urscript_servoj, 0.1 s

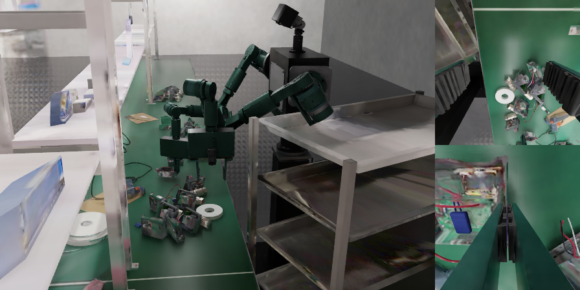R joints -55 95 84 -65 -1 99 133, 473 -161 58, 2 -1 -100, -94 35 -2, 2. L joints -144 -103 56 -116 65 143 -33, 358 464 299, 0 -1 -100, 100 -1 0, 80. Camera 473 1775 891, -10 -93 -34, -99 10 0
servoj([-0.9605, 1.6599, 1.4720, -1.1407, -0.0099, 1.7360, 2.3289]) # right
rq_move(247) # right
servoj([-2.5142, -1.8017, 0.9752, -2.0274, 1.1342, 2.4957, -0.5690]) # left
rq_move(0) # left

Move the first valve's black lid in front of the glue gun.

servoj([-0.8843, 1.6351, 1.4800, -0.9962, 0.0005, 1.6478, 2.2395]) # right
rq_move(255) # right
